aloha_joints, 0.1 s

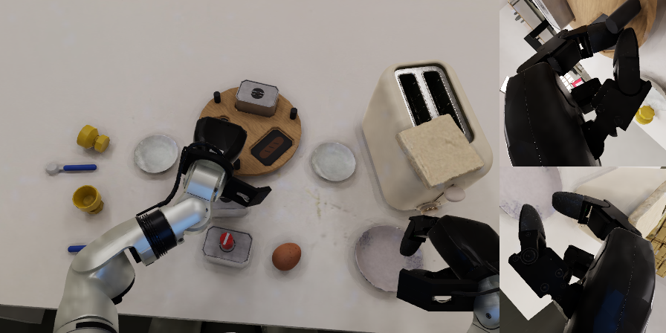R joints 27 -48 -32 -40 -22 15 53, 195 -236 113, -5 26 -97, 99 16 0, 21, tips 5 71 130, 4 99 126, -40 44 61. L joints -42 24 -59 11 48 40 -17, 386 58 38, 18 9 -98, -91 40 -13, 0, tips 0 -86 126, 1 -88 128, -41 -42 56. Camera 50 -8 677, 45 3 -89, 6 -100 0
[-0.731, 0.411, -1.022, 0.189, 0.842, 0.707, -0.297, 0.00, 0.000, -0.086, 0.126, 0.001, -0.088, 0.128, -0.041, -0.042, 0.056, 0.472, -0.838, -0.556, -0.701, -0.388, 0.256, 0.925, 0.22, 0.005, 0.071, 0.130, 0.004, 0.099, 0.126, -0.040, 0.044, 0.061]

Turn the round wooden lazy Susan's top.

[-0.739, 0.338, -1.072, 0.178, 0.891, 0.788, -0.339, 0.00, 0.000, -0.085, 0.126, 0.001, -0.088, 0.129, -0.041, -0.042, 0.056, 0.472, -0.838, -0.556, -0.701, -0.388, 0.256, 0.925, 0.29, 0.005, 0.072, 0.130, 0.004, 0.098, 0.126, -0.040, 0.044, 0.061]
